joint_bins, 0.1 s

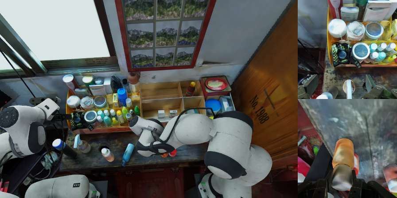R joints -110 -12 166 -135 -6 114 -17, 223 -116 100, -18 -50 -85, 97 -26 -5, 38. L joints 5 -64 5 -163 1 124 7, 343 442 387, 45 -1 -89, 1 -100 1, 88. Camera -93 -8 1179, 55 -2 -83, -7 -100 -2

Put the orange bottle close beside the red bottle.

128 128 128 128 128 127 127 189 128 128 128 128 128 128 128 255
